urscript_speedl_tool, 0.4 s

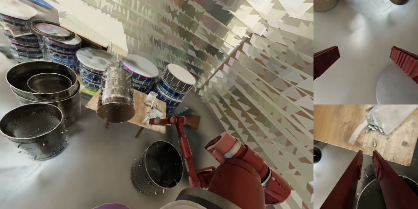R 324 743 575, -9 89 45, 98 1 18, 17. L -372 961 -211, -21 94 28, 74 -3 67, 92. Base. Head -48 55. Camera 854, 30 63 71, 90 -43 0

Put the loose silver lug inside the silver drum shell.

speedl(in_tool([0.022, 0.016, 0.043, 0.01, -0.05, -0.05]), a=5) # right
rq_move(158) # right
speedl(in_tool([0.000, 0.000, 0.000, 0.00, 0.00, 0.00]), a=5) # left
rq_move(0) # left
set_base([0.000, 0.000, 0.000])
set_head([0.00, 0.00])
